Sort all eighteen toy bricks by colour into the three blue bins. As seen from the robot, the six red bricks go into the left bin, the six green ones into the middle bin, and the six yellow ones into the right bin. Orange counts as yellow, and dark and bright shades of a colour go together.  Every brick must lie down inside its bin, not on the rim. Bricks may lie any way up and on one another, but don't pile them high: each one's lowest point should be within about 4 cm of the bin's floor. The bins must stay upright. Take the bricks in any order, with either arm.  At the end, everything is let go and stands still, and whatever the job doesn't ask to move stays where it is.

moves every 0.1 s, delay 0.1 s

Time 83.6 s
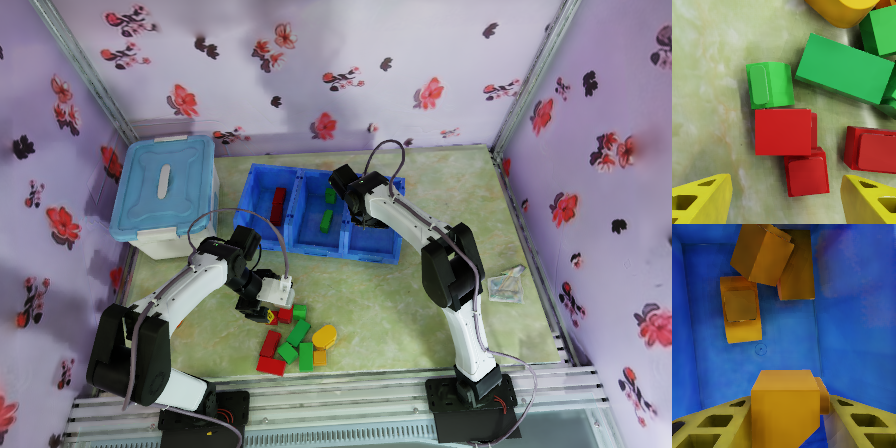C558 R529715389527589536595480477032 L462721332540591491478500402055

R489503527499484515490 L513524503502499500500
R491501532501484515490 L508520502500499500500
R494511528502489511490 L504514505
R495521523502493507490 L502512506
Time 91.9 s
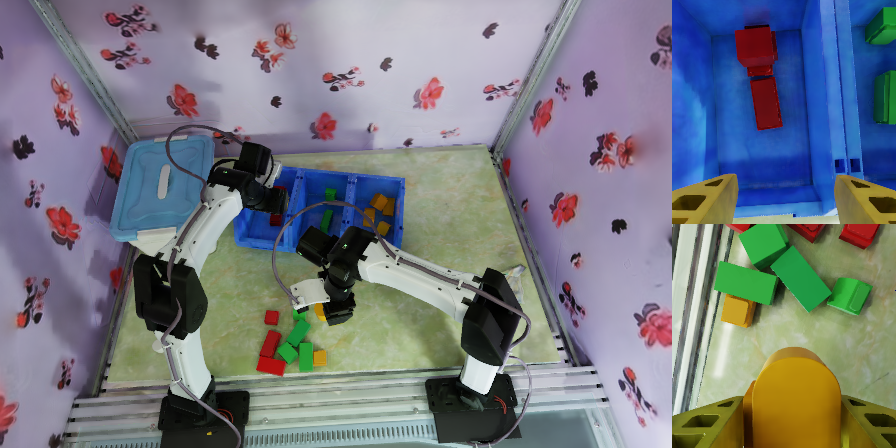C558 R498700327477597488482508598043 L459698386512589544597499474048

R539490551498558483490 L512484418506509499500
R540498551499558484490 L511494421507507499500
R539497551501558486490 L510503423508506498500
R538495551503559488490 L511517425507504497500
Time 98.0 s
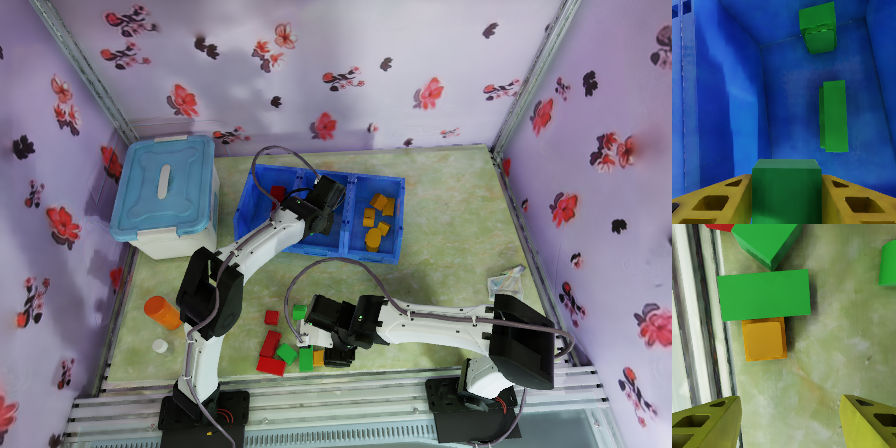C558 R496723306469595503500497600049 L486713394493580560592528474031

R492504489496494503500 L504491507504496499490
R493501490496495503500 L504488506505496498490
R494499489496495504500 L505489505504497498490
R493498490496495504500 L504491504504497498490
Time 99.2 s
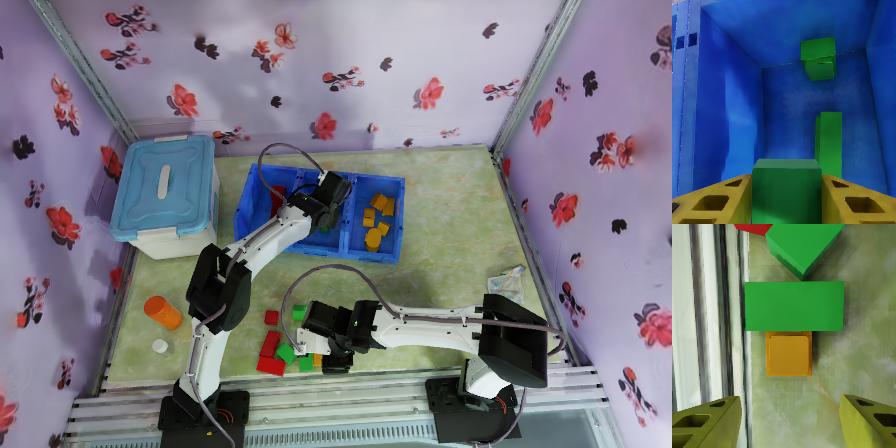C558 R494725304467594498495500600049 L487709396492576564594527479031

R499497500 L499505499
R500497501 L499504499
R500497501 L498503499
R500497501 L499502499
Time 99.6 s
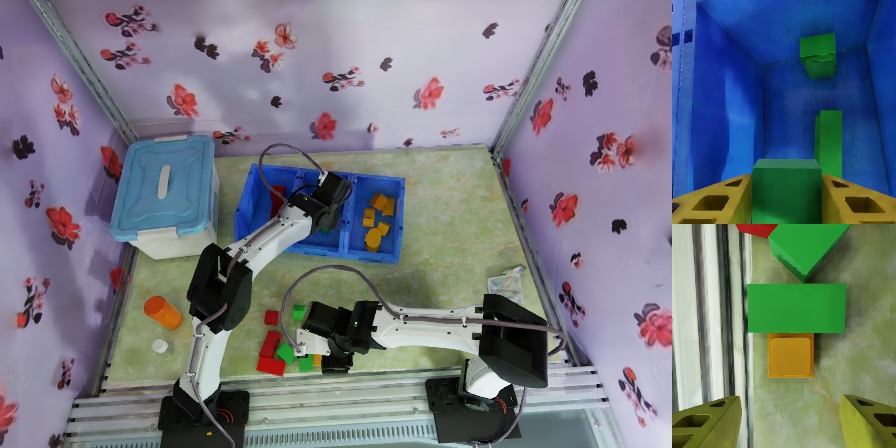C558 R494725303467594498495500600049 L487710396492577563594527479031

R500498501 L499501499
hold
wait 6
R493512502 L497508499496499501490
R485524503500500502500 L495516500492498500490
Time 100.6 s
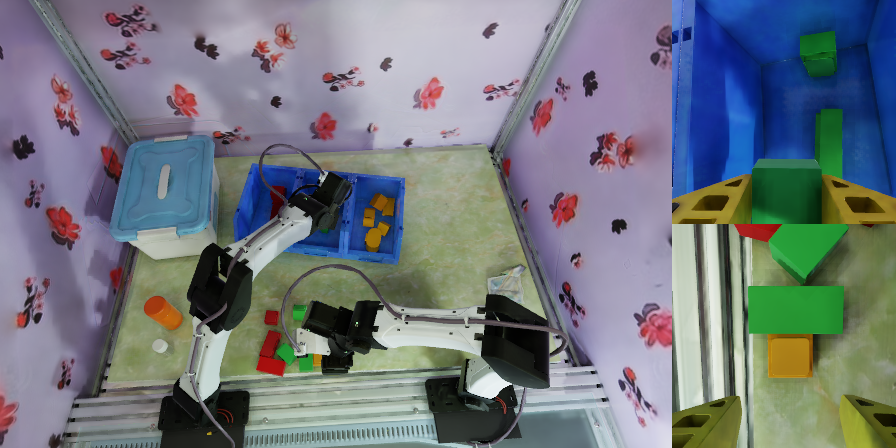C558 R494724304466594498495500600049 L487711396491577563594528479031

R488527502500500500500 L500521513495499498490
R496528500 L506523526499500496490
R500519499 L505525531501500495490
R499512500 L506525533502501495490
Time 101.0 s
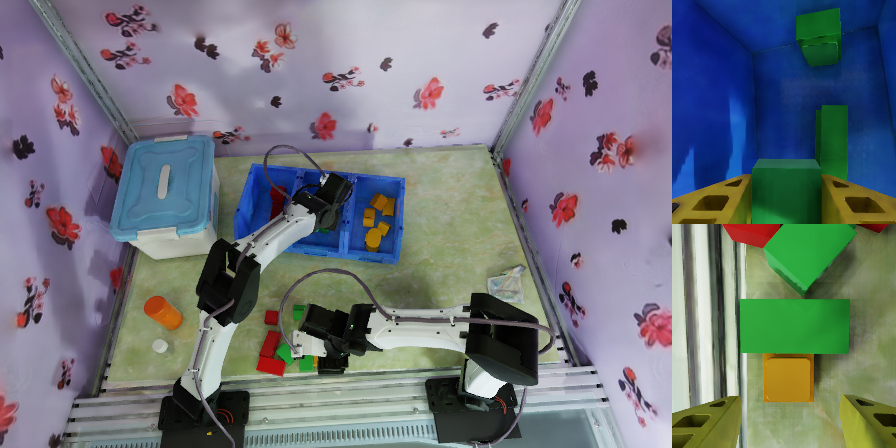C558 R491729304465594498494500600049 L486720400489581558594528479031

R499510500 L507519528502501496490
R500511500 L508513525503502496490
R501511500499501497500 L508505519503502496490
R502511500499501497500 L507501514503502496490
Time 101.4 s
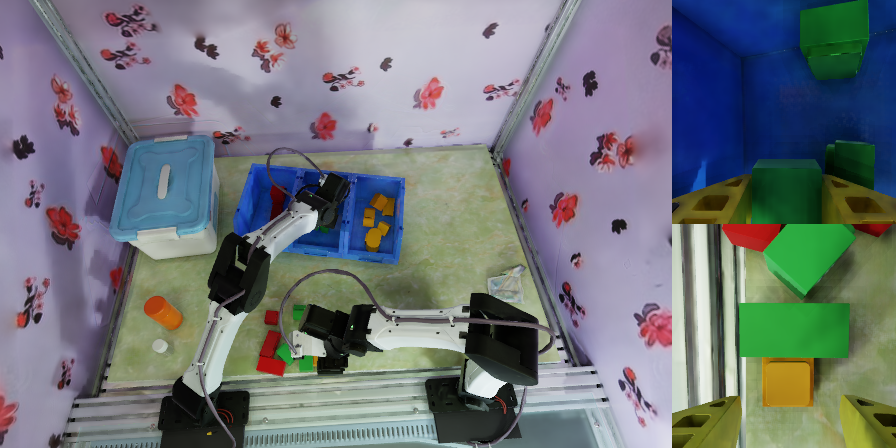C558 R491729304464593499494499600049 L486727406489581558594527480031

R496518500500501498500 L506498510503502497514
R489521501500500501500 L507494508504502498507
R492521500500500500500 L507494508503502498506
R497516500500500499500 L506496506502502499500
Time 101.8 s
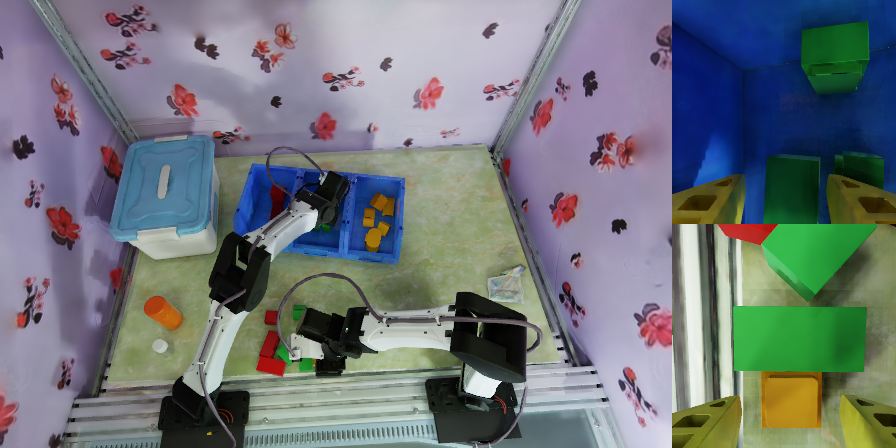C558 R489735303466594498494500600049 L486726407489580559594527481038

R499507501500501499460 L501488491500502501500
R500502501500501500460 L497482475497501503500
R500501502500501500470 L492465460496501503500
R501501501500501499470 L490445448497501503500
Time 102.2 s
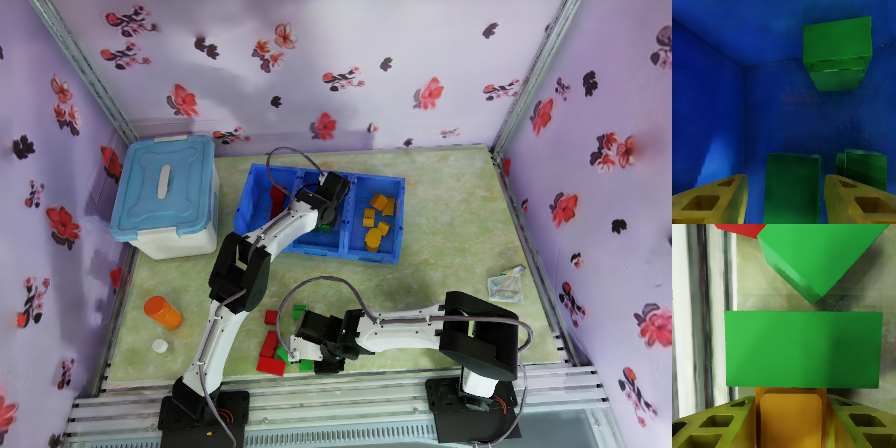C558 R489737303466594498494500600031 L485727404487582556594529480038

R507482499500500497470 L486434438493502500500
R512463496499500494490 L481429435489502498500
R519440502498504492490 L463441430483500496500
R521419509498509493490 L450458422477499495500
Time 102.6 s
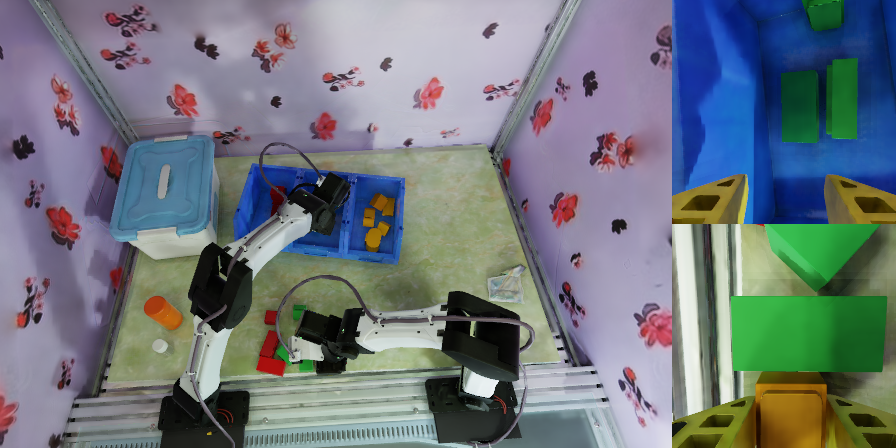C558 R491732303471596496494502600031 L482708386489586550593527474038

R531412526499520491490 L442477412472498496500
R545417540498530487490 L441486408470497497500
R553437558497539484490 L452493406471498496500
R556452568497543483490 L461498405472498496500
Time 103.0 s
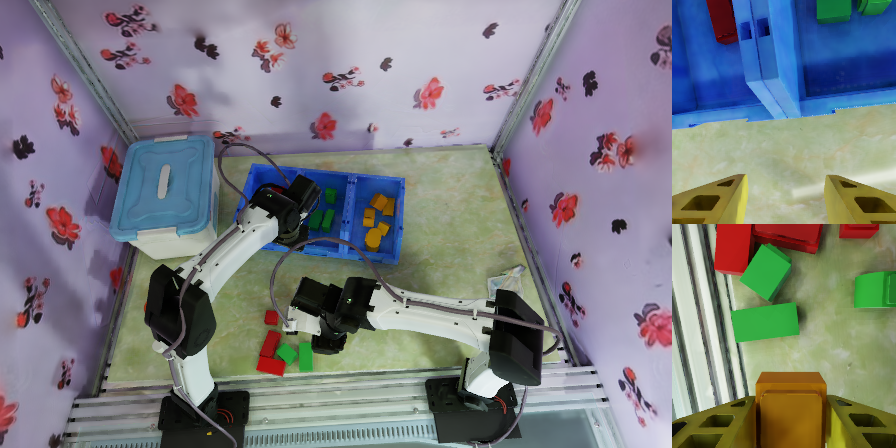C558 R493705315471596503518502598031 L466702363490596527594518471038

R554469573499545485490 L473510407473498495500
R549482575500545487490 L482519409473498495500
R550494573501545488490 L491535412472497495506
R549496574502546490490 L499545416471496496506
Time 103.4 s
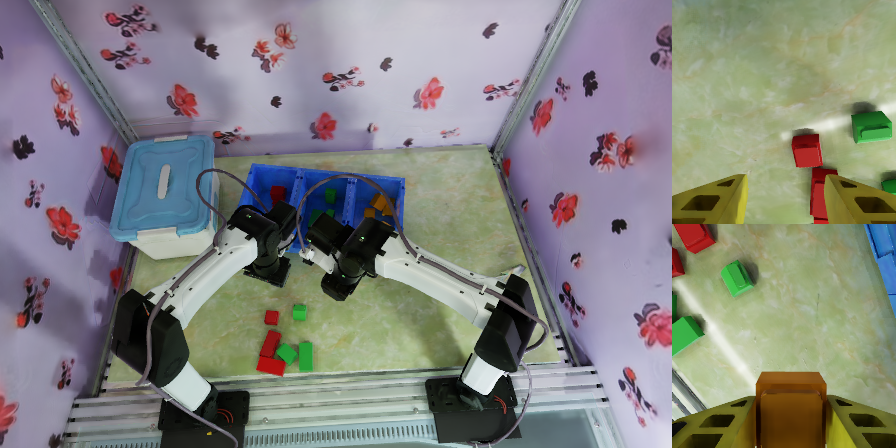C558 R504697342483597515561499579031 L458709337491600501595509469040

R544501581507546495490 L500538427476498498505
R539504588511547499490 L498527441482498500500
R538516590513546500490 L503513470492498497500
R536523595516547502490 L508504489499498494500
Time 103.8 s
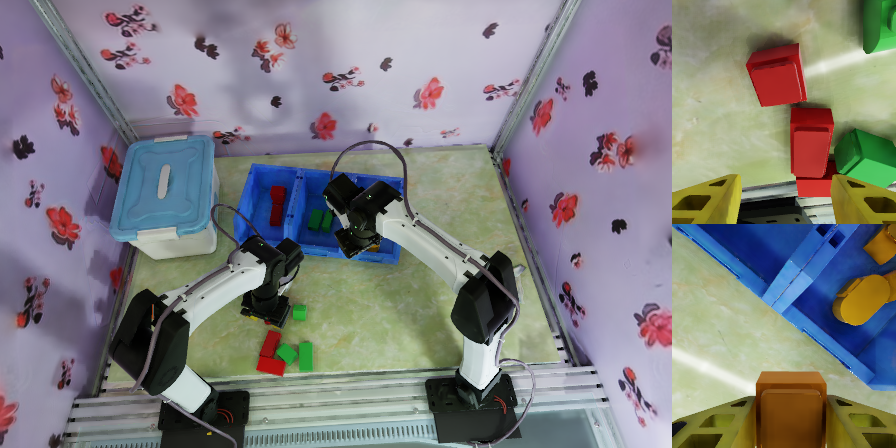C558 R516701367496597525590493543031 L457721319487597479594505467045

R536531588515545503490 L509499497501498493500
R536534581514545504490 L507498495500498494500
R530528558511534503490 L504497492499498496500
R523520540508523501490 L502496491498498497500
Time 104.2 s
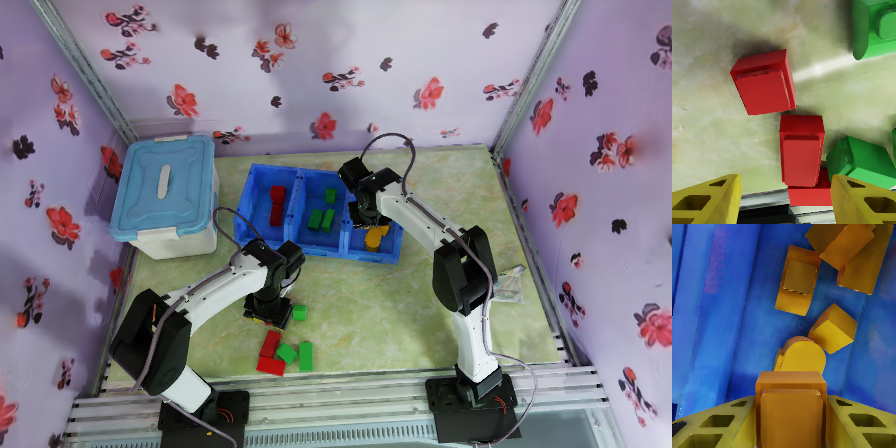C558 R525716390506595532600493501031 L459722321490598482595503468045

R515506523506513500490 L501496490498498497500
R509498515505507499490 L501496490498499497500
R507495511504504499490 L500496491498499497500
R507496509503503498490 L500496493
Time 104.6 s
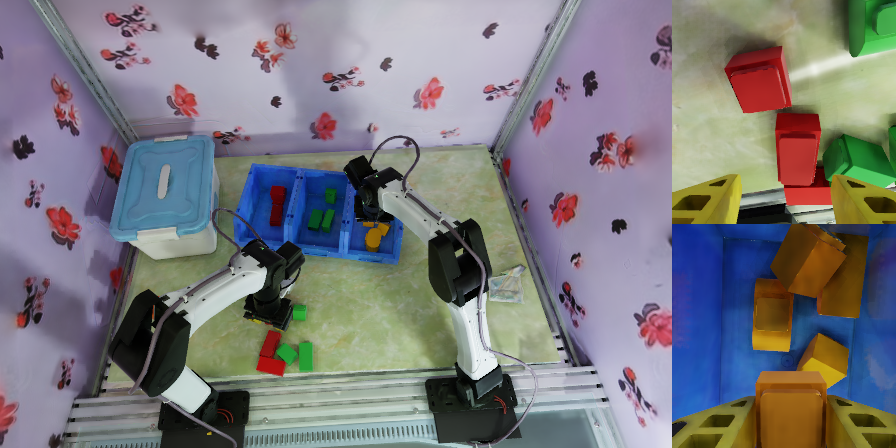C558 R527718394507594534600495493031 L459722319493598481595501469045

R507496508502503498490 L500497495
R507496507502503497490 L499499496
R507496507502503498490 L498500497
R507498504501502498490 L498500498
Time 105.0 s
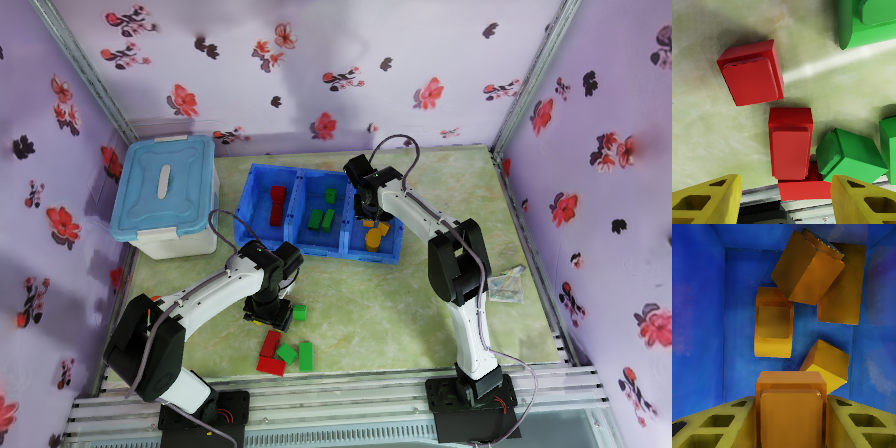C558 R527717395508593536599495491031 L459721319495598481595499469045

R506500501 L498500498
R503500500 L498500499
L498500499
R499501498 L498500499
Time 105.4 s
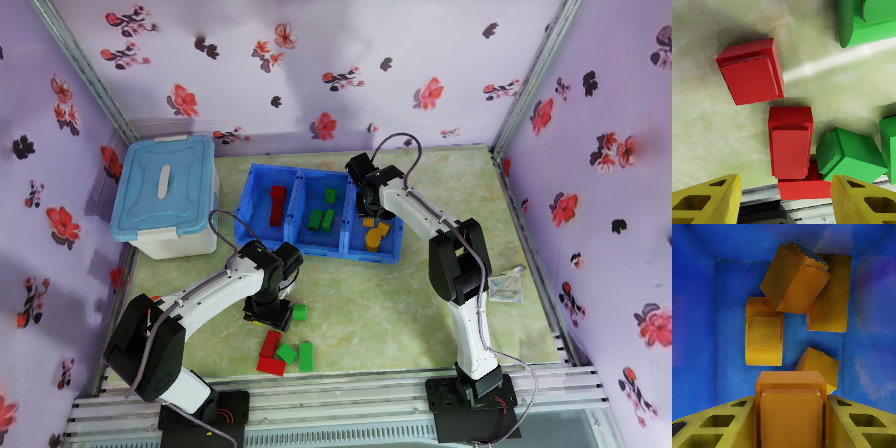C558 R529717396510593536599494489031 L459721318494598481595499469045

R499501498
R499501497
R499501498
R499501498
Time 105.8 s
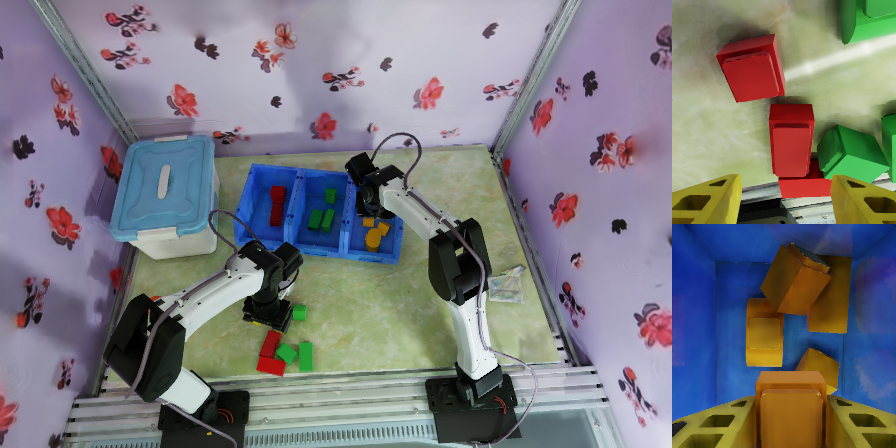C558 R529717396510593536599494489031 L459721318494598480595500469045

R499501498
hold
R500506505500499501490 L504512503501500500500
R501513511500497502490 L508523506502500499500
R502522516500498502490 L506524503501500500500
R503527521501498503490 L505521503
R502525521501498503490 L505514504
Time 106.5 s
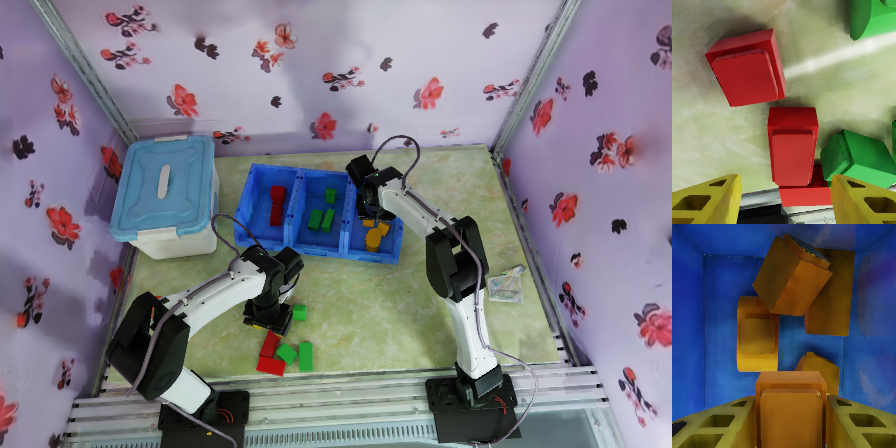C558 R531724398512594533599492489031 L458725316493597479595500469045

R499521519502498504490 L505510505
R496512514502498504490 L506507507
R495505511502497504490 L506507507
R495503508502497503514 L506507506
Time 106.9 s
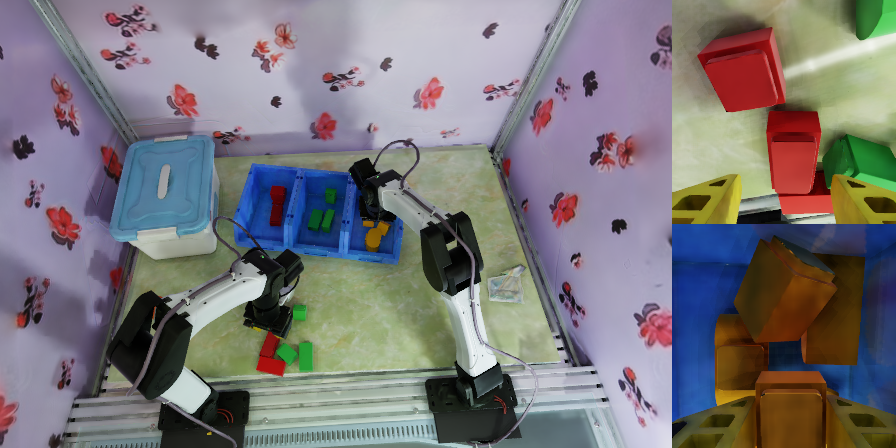C558 R532729401512593533599491489031 L458726316493598479595500469045

R495501506502497503507 L505506506
R495501505501497503506 L507518506502499499500
R496502505501498503500 L508529506503500498500
R496502505501498503500 L503527500501500499500
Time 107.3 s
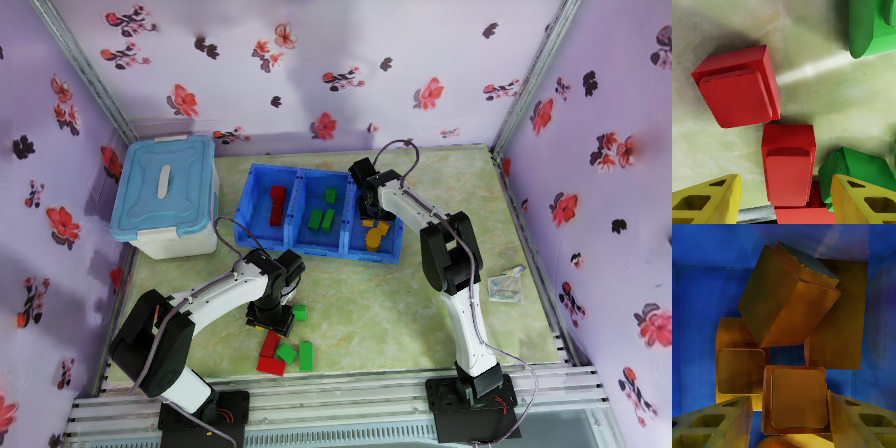C558 R531729401512593534599491489038 L460731317494598480595500469045

R495501505501498503500 L500518497500500500500
R496501505501498503500 L500507500501500500460
R496500505501498503500 L501503501500500500460
R497485492499499501500 L500502501500500500470
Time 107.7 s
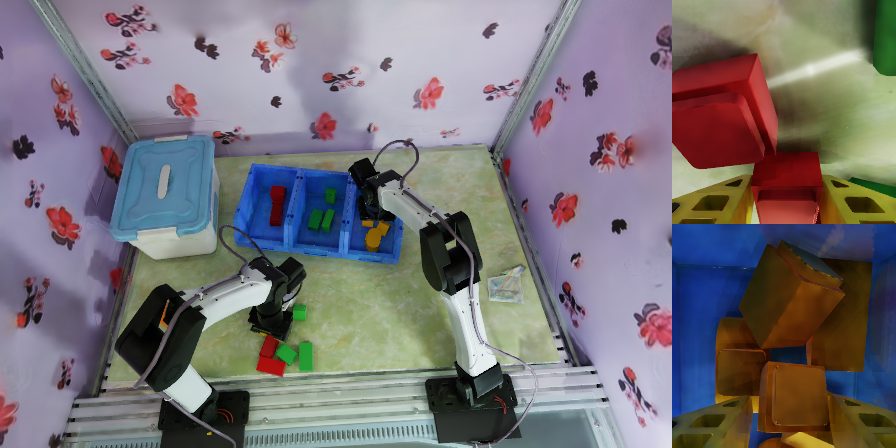C558 R531729402511593534599492490038 L459735316493598480595500469031

R499470478496499499500 L500501501500500500470
R496455463496500498500 L496479496498500502470
R495439451497501498500 L493457491496500504490
R487425443503502500500 L489433496498500504490
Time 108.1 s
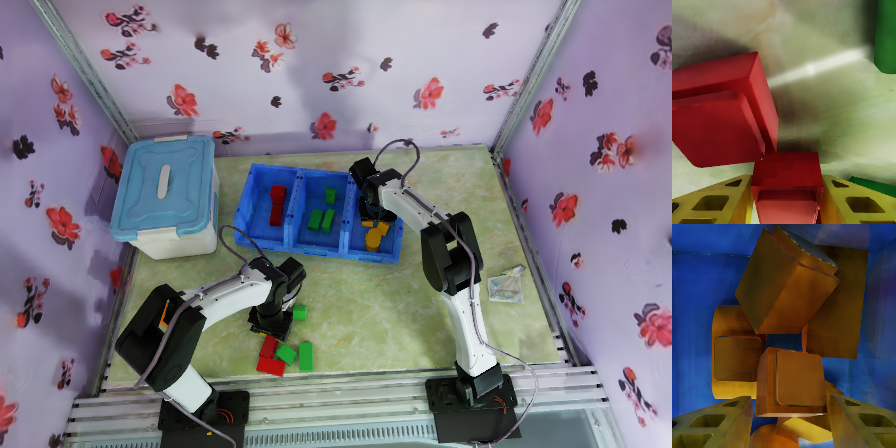C558 R531725397512595530599491491038 L459733315492597478595501469031

R485421438506503500500 L487416503501500504490
R485439432507505499500 L484424525507501505490
R487458430506506498500 L480440544510502509490
R485480427504507497500 L477462567513501510490
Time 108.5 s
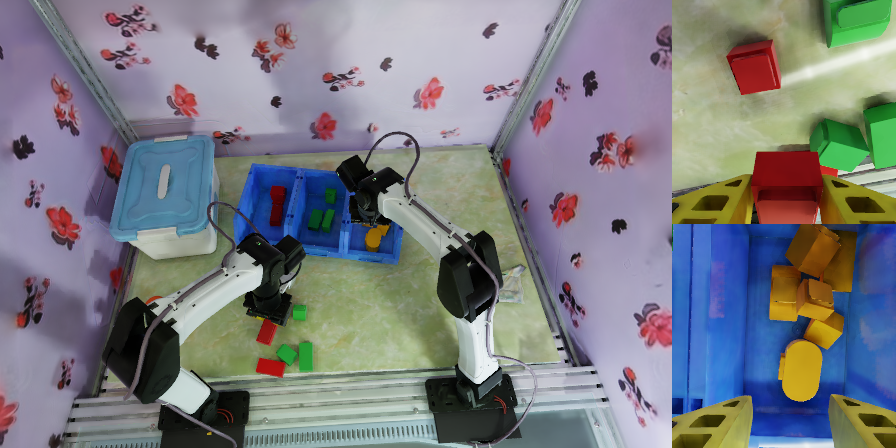C558 R521703380506592539600497492038 L460710324494599487596502471031

R482489428504508497500 L479477581515502510490
R475496430505509498500 L482489592517502508490
R470499433507509499500 L485493598520502506490
R460512437508509500505 L487493601522502506490
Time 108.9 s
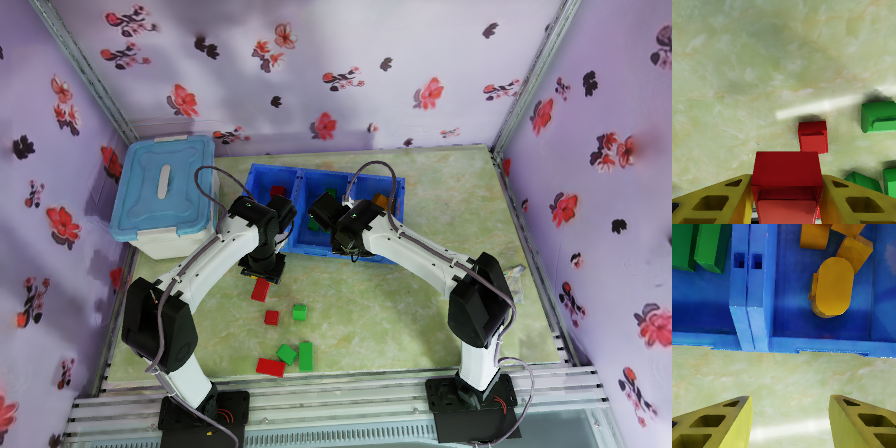C558 R507704358505591540600498492038 L455707350487599500596512475031

R453523440509509501505 L487492601522501506490
R446533441508508501505 L488494600521501506490
R442543442505507500500 L488496599521500505490
R449540452504505499500 L487503579516500504490
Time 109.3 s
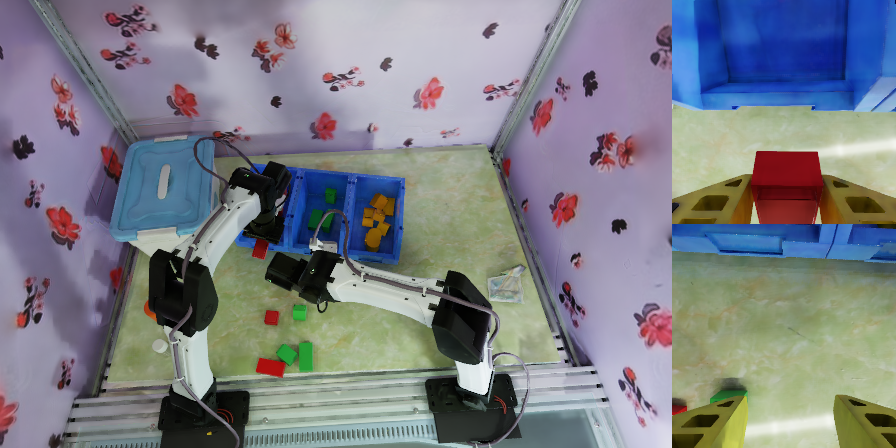C558 R488715334504591542600498494044 L452708379483597517596520480031

R455526464505502501500 L488509560511500504490
R475508483506503501500 L490504536507501503490
R491499497506504500500 L493498523506501503490
R503495505506504499500 L495492516506502502490
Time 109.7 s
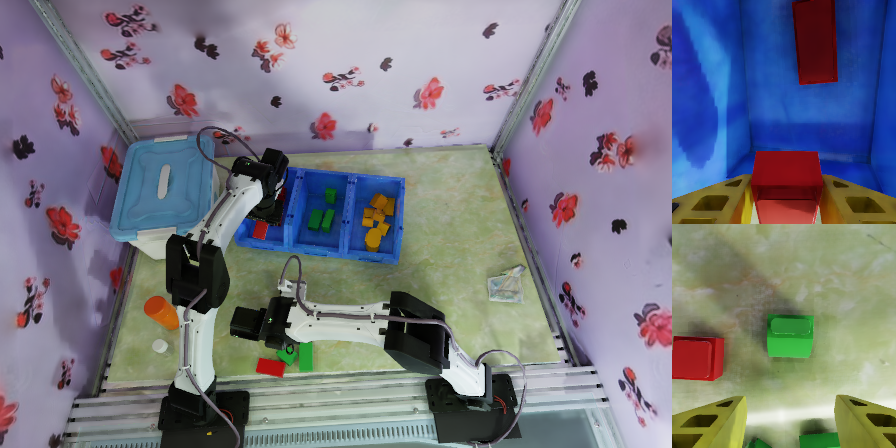C558 R474724323501591542600501495044 L450713390482596520596522482031

R507495506506503498500 L495490515506501502490
R508496505506503497500 L495490515506501502490
R508496504505503497500 L495490515506501502490
R509496504505502497500 L495492513505501502490
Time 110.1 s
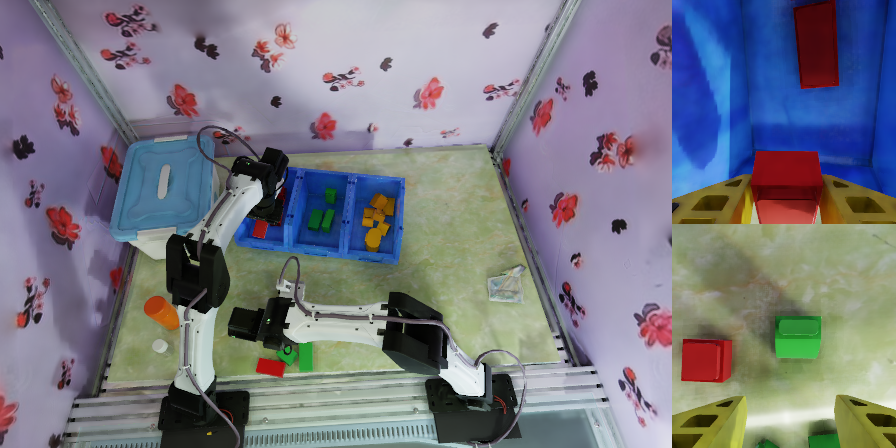C558 R474723323501590543600502494044 L450711391481595523596523482031

R509496504505502497500 L495497508503501502490
R508497503504502497500 L497500504
R508498501503501497500 L499502502
R507499500501501497500 L501502500
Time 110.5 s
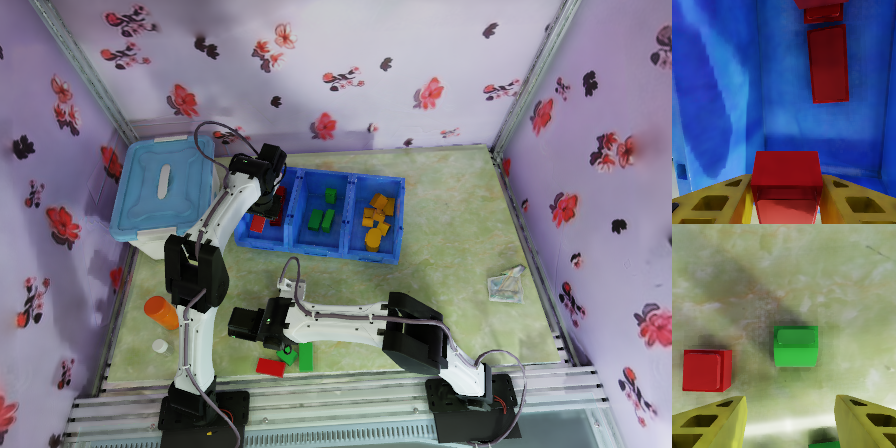C558 R474723325502589546600502492044 L448710394480594526595525482031

R507500499
R506500498
R504500498
R503500499
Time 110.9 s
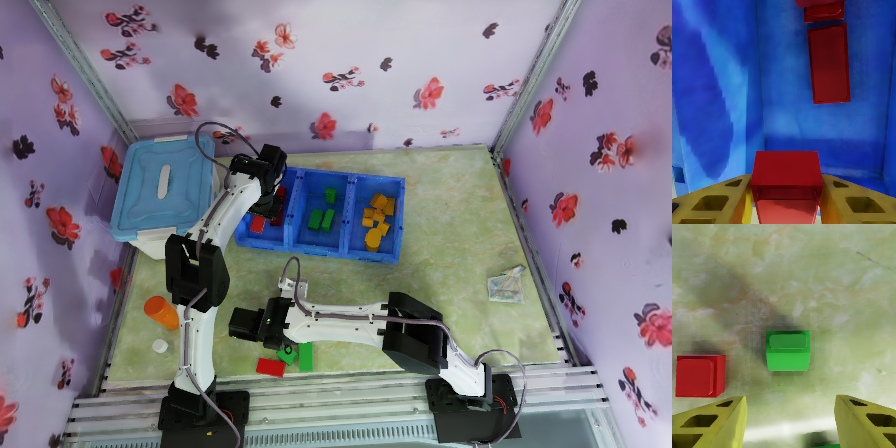C558 R476722325504588547600500491044 L448711394479594526595526482031

hold
hold
hold
R498511507500499501500 L500502501499499500490
R496522514500499502500 L499504502497499500490
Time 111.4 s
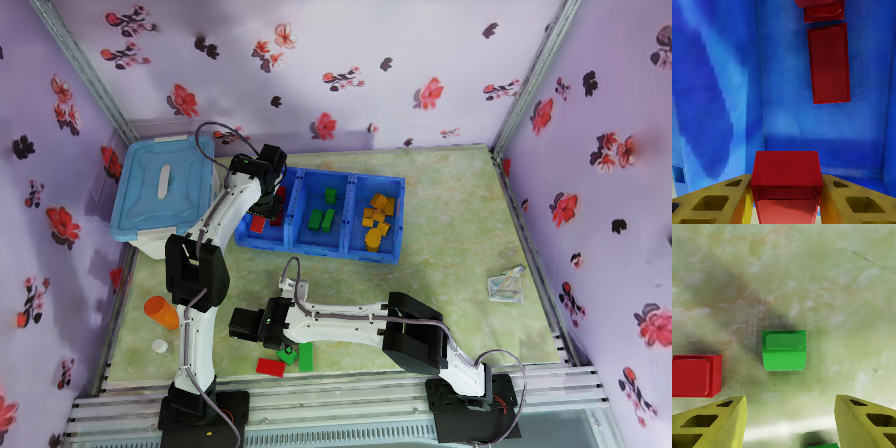C558 R476723325505588547600499491044 L448710394480594526595526482031

R496524513 L499517509499499499490
R494521513500499502500 L498531511500499499490
R492515508 L495540508
R491511505 L493546505
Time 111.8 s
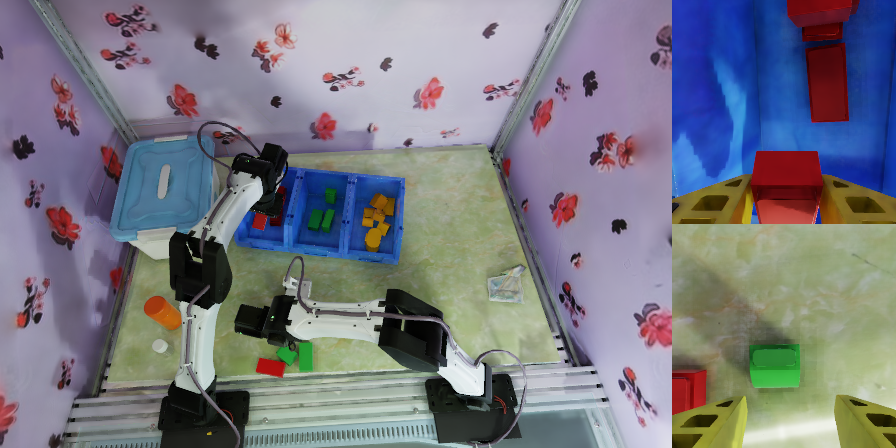C558 R478727328506588547600498491044 L448715398480594528595525483031

R492509503 L493542502498500500490
R493507503 L495536500497500500490
R493508503 L496525498
R494508503 L496519495496500500490
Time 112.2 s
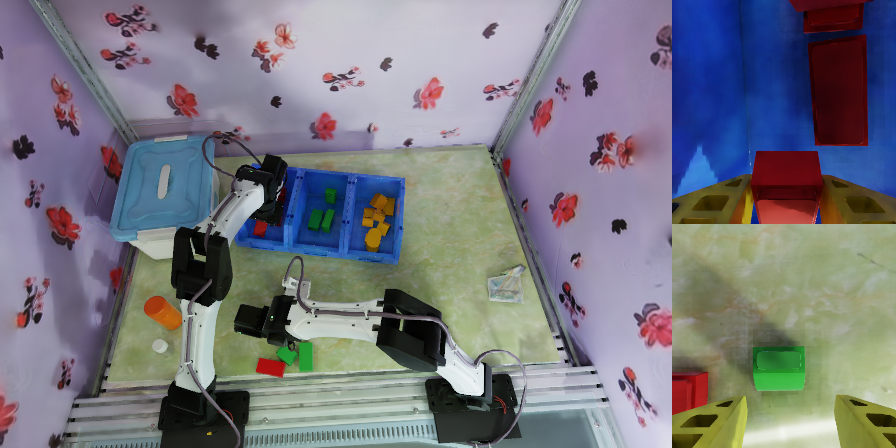C558 R477728328505588547600499492044 L447725398479594527595526484031

R493516509500499502500 L498510496498501500514
R493523516500499503500 L501502499499501499507
R498522514500500501500 L501502499499501499506
R502517509499501500500 L501502498
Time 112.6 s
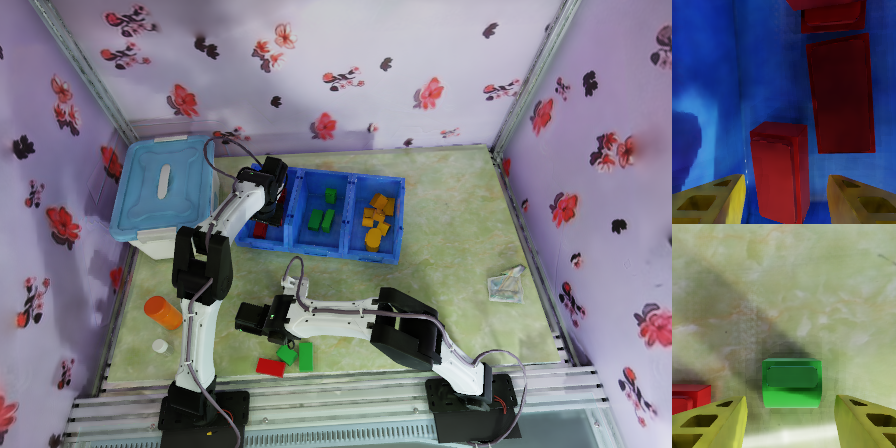C558 R476733332504588547600500492044 L447726398479594527595526483038

R500507501499500500460 L501502498
R497502496499499501460 L501502498
R497501496499499501470 L501502498
R498501496499499501470 L501502498
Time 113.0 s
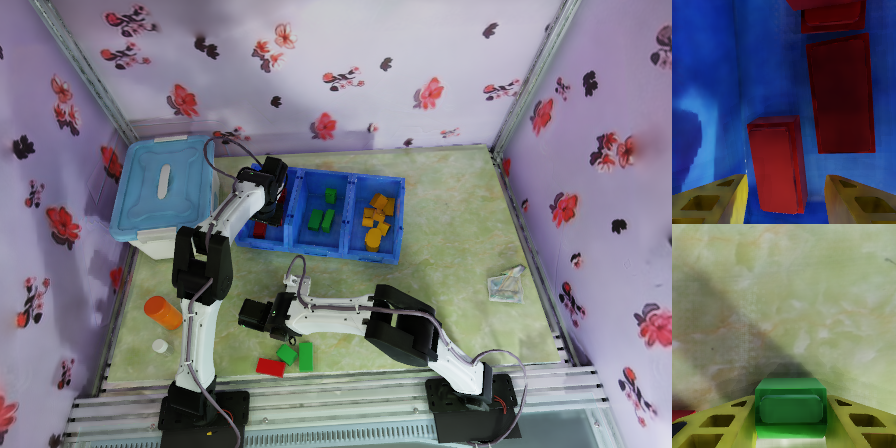C558 R476735333505588547600499491031 L447726398479594527595526483038

R504478497499499499470 L499486486496501500500
R509454497498499497490 L498471474493500501500
R514430509500497498490 L498455461491507503500
R516407521502496502490 L498442451491514504500
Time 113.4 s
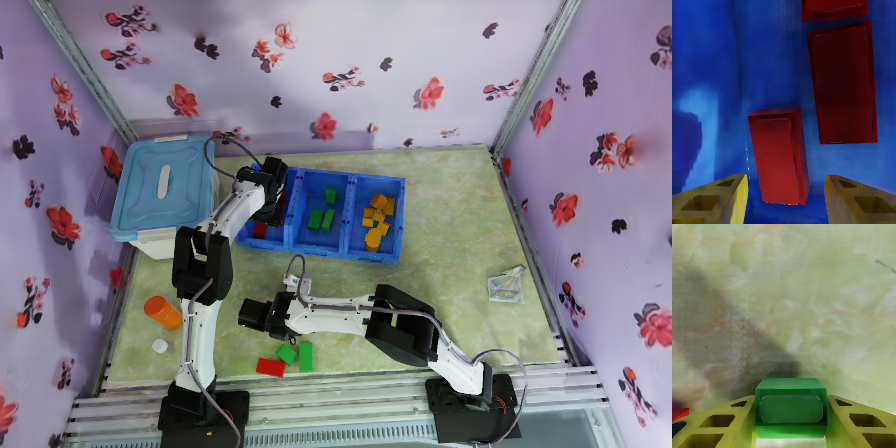C558 R478731333508588546600495493031 L446724395478595522595526481038

R527395543505495506490 L494437439492526505500
R537392559507495507490 L493441430493535505500
R540404569508495508490 L489460418491539506500
R536416571508495508490 L488477415490540506500
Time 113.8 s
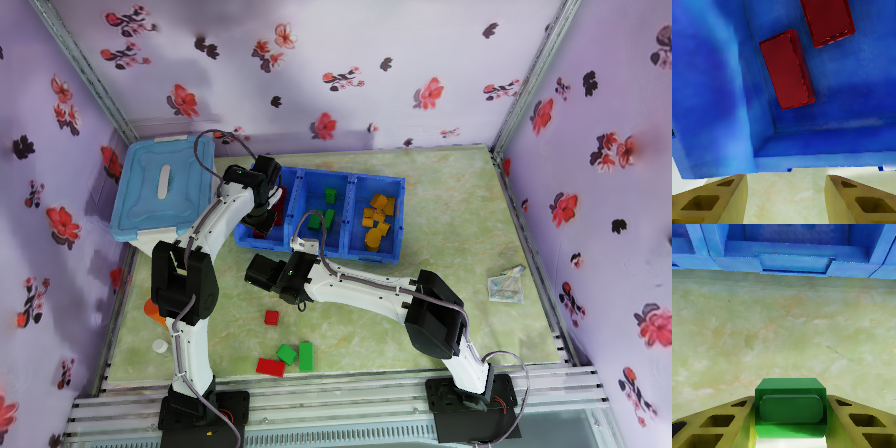C558 R486704352501585552600503493031 L444708378479595522585529455038

R518443575510494511490 L488491407486540507500
R500464580511493514490 L490496402483539507500
R488488583513493515490 L495496402483539506500
R479504588514494515490 L498496400483538505500
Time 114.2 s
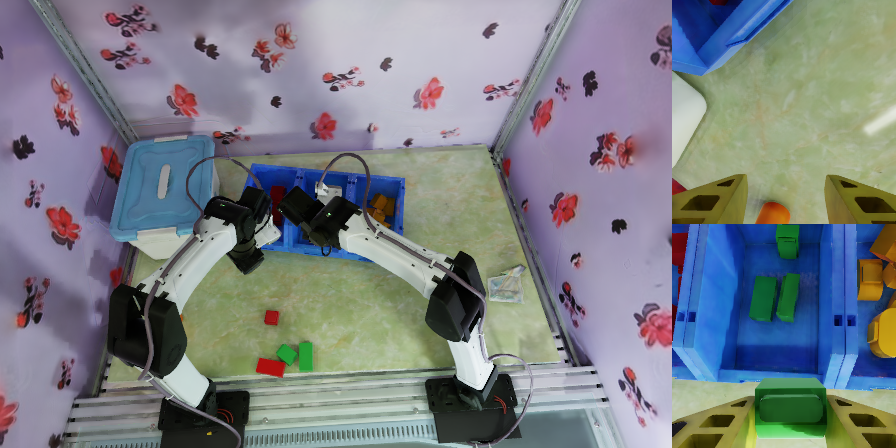C558 R494693378496581559599511492031 L441706350479596516559526424038

R479524582512495510490 L502500401483536504500
R481531577510496507490 L505504402483534504500
R483526559507497506490 L511515405483533503506
R485520544505498505490 L515524407483531502506
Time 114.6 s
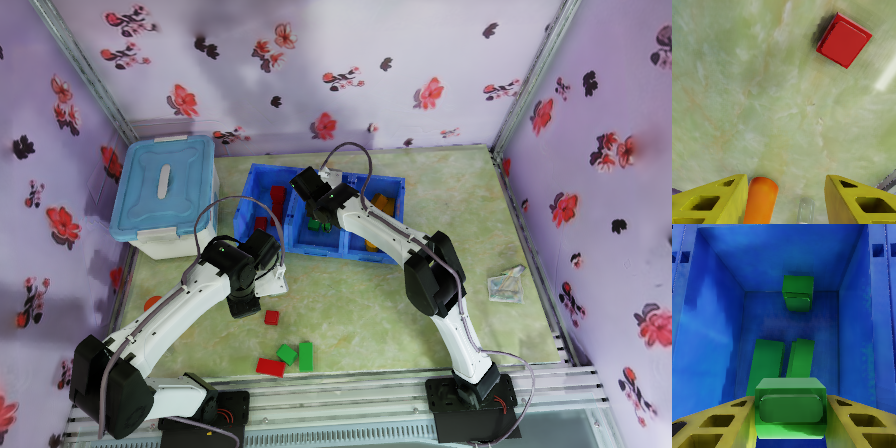C558 R494712400496579561599510492031 L447707324481597513524518404040

R485502526505498506490 L516532416485530502505
R484488516506497507490 L515535426487529501500
R484480511506497508490 L509527447490521502500
R485478511506498508490 L507518465494513501500
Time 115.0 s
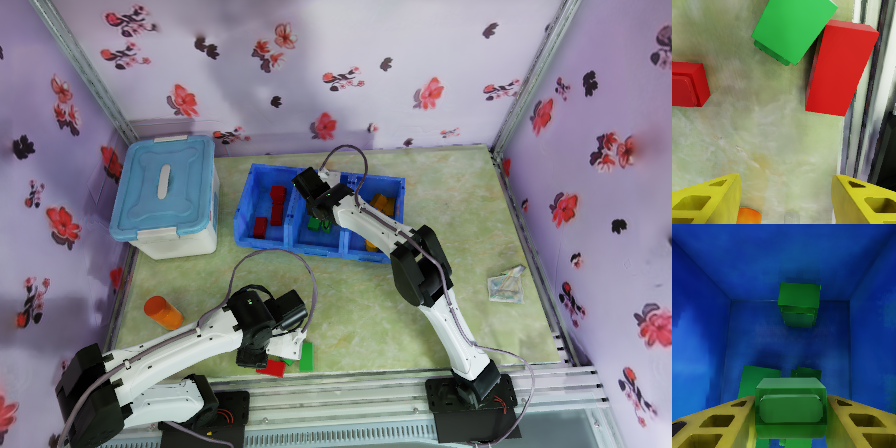C558 R493718404497579561599509493031 L455717302481598507484504401045

R486479510505498507490 L504512482496504501500
R486479509505498507490 L499513489496500503500
R488483508505498506490 L494511491496498503500
R493492504502499504490 L492507490496497502500
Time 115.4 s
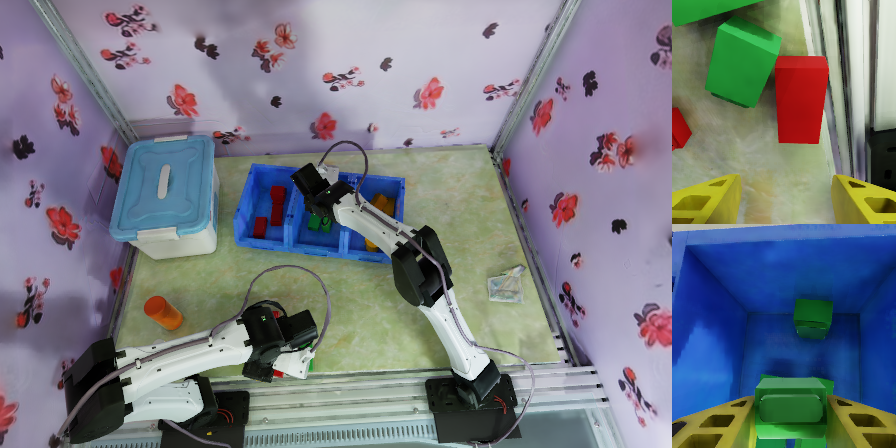C558 R491713406493577564599514494031 L458720300481598508479503402045

R496496501 L491505490496497502500
R498497500 L491504490496497502500
R499498500 L490504490497498502500
L490504490497498502500
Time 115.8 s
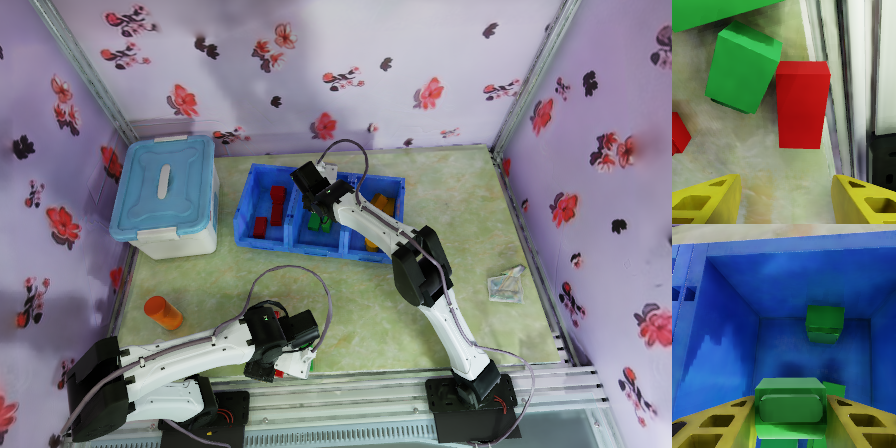C558 R490713407491577564599516495031 L458720300481598507479503402045

L491503491497498502500
L495500494
L497498496
L496498497
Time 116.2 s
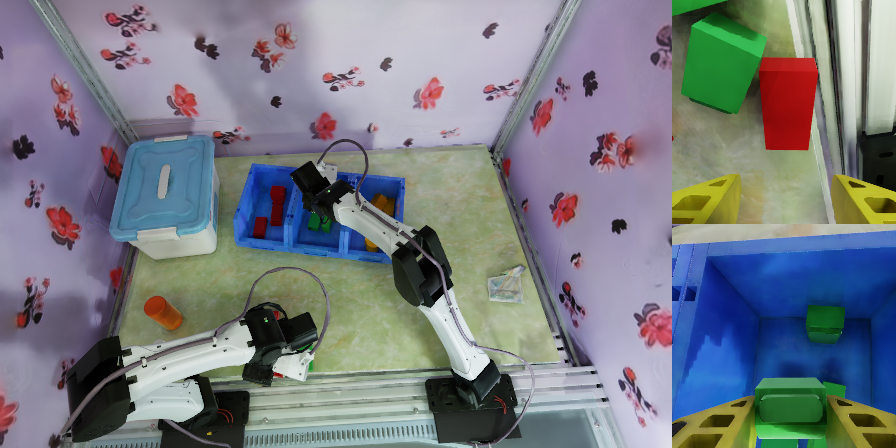C558 R490713407491576564599516495031 L457721298480598504481501402045

L496498498
L496498498
L496499499
L497500499
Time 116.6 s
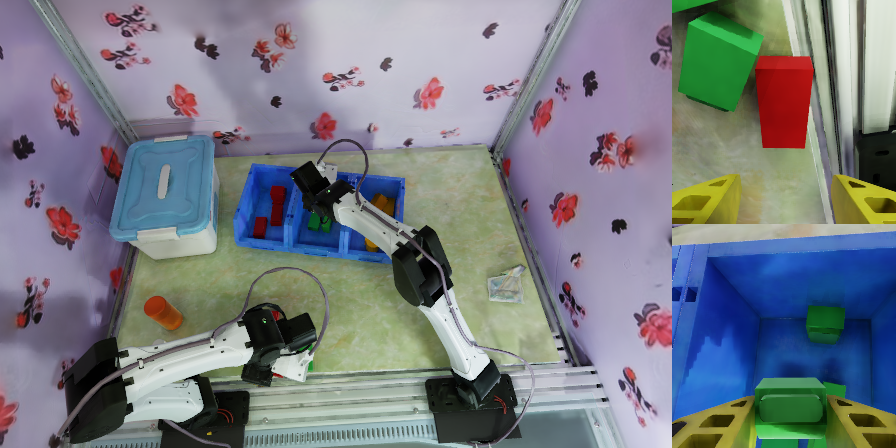C558 R490713407491576564599516495031 L456721298480598504481500402045

hold
hold
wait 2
R501503505503501498490 L505511505501501498500
R502506510506502496490 L509523509501502497500
